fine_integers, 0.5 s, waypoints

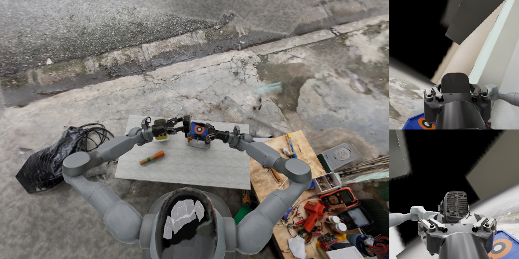R 497 13 542, 8 97 24, 87 5 -50, 96. L 512 61 580, 23 -93 28, -87 -7 49, 74. Camera 61 -6 1553, 39 2 -92, 8 -100 1
49651,1344,54178,-12325,-6351,-9405,9629,51242,6132,58022,12662,-5284,10865,7371

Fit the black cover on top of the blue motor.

50123,5408,55450,-12316,-6377,-9405,9647,51242,6131,58021,12654,-5281,10865,3237
